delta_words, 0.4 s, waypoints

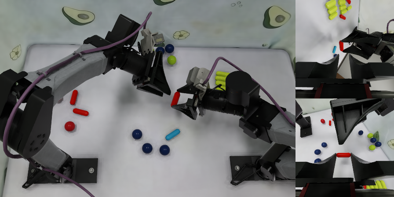R 90 707 248, -89 34 31, 33 2 94, 51. L 48 684 265, 83 53 -17, 50 -84 -19, 35. Camera 819, 0 94 33, 100 0 0

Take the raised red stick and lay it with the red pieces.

R left 3 up 11 away 2 tipaway 2 tipleft 1 close 41 L right 1 down 2 near 3 tipnear 1 cw 1
